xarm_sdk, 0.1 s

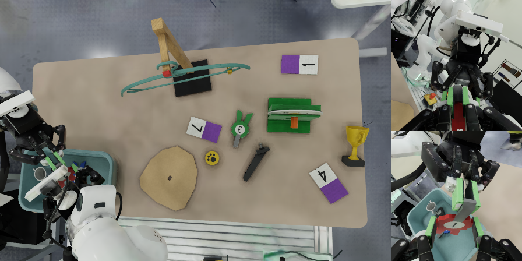R 382 228 303, 44 75 -50, 65 -65 -40, 58. L 416 220 338, -68 -73 5, -55 56 62, 14. Camera 467 -210 860, 5 19 -98, 1 -98 -19
right.set_servo_cartesian([382.3, 227.6, 303.4, -141.1, -50.5, 13.0])
right.set_gripper_position(564)
left.set_servo_cartesian([415.6, 219.8, 338.4, 85.1, -51.4, -39.1])
left.set_gripper_position(138)

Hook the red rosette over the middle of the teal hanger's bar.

right.set_servo_cartesian([382.4, 227.9, 303.4, -141.1, -50.5, 13.0])
right.set_gripper_position(174)
left.set_servo_cartesian([415.6, 219.8, 338.4, 85.1, -51.4, -39.2])
left.set_gripper_position(55)
